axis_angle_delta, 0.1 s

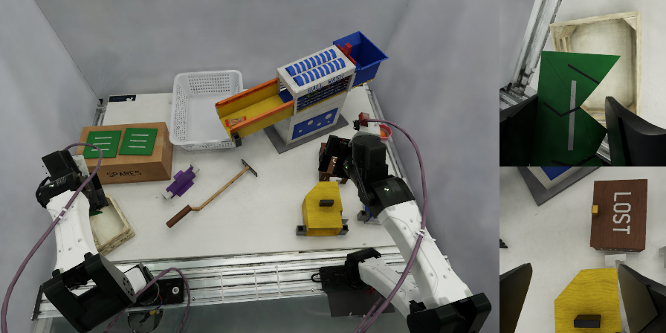R 285 -262 216, 84 0 -54, -12 -97 -20, 84. L 221 465 144, 34 40 -85, 41 -88 -25, 59. Camera -141 10 932, 51 -3 -86, -7 -100 -1

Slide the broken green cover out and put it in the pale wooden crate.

right position: 0.0 0.0 0.0; rotation: 0.18 -0.79 -0.59 0.1
left position: 0.0 0.1 -1.6; rotation: -0.52 0.78 -0.35 2.0; gripper: 5.5
